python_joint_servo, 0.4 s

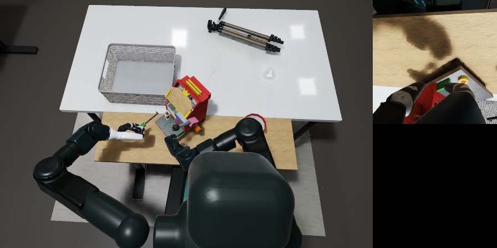R joints -87 -5 91 -16 -54 5 70, 353 99 110, 42 -16 -90, 10 99 -13, 27, tips -30 57 214, -22 101 208, -28 67 143, -46 80 131, -69 90 130. L joints -55 70 -75 10 139 11 59, 436 293 96, 65 -34 -68, -66 -70 -28, 17, tips 8 74 218, 2 113 213, 16 73 152, 34 84 140, 58 94 142. Camera 22 49 1137, 39 3 -92, 3 -100 -1
right.servo_j([-1.521, -0.087, 1.594, -0.272, -0.936, 0.085, 1.222])
right.gripper.move(0.027)
right.move_thumb(-0.030, 0.057, 0.214)
right.move_index(-0.022, 0.101, 0.208)
right.move_middle(-0.028, 0.067, 0.143)
right.move_ring(-0.046, 0.080, 0.131)
right.move_little(-0.069, 0.090, 0.130)
left.servo_j([-0.955, 1.224, -1.311, 0.173, 2.421, 0.193, 1.034])
left.gripper.move(0.017)
left.move_thumb(0.008, 0.074, 0.218)
left.move_index(0.002, 0.113, 0.213)
left.move_middle(0.016, 0.073, 0.152)
left.move_ring(0.034, 0.084, 0.140)
left.move_little(0.058, 0.094, 0.142)

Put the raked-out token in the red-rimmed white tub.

right.servo_j([-1.632, 0.178, 1.623, 0.217, -0.712, 0.123, 1.220])
right.gripper.move(0.035)
right.move_thumb(-0.029, 0.057, 0.214)
left.servo_j([-0.970, 1.225, -1.335, 0.175, 2.420, 0.207, 1.028])
left.gripper.move(0.000)
